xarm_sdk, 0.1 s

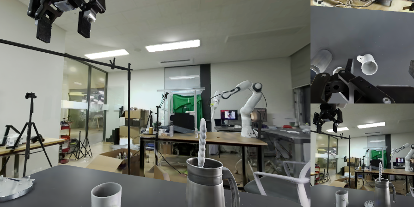R 348 -20 479, -3 2 -100, -16 99 3, 88. Camera 191 -277 344, 91 42 8, 42 -91 1
arm.set_servo_cartesian([347.7, -19.7, 478.8, 178.5, -1.3, -170.8])
arm.set_gripper_position(850)

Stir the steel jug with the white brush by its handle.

arm.set_servo_cartesian([367.7, -54.2, 468.2, 179.1, 0.9, -168.8])
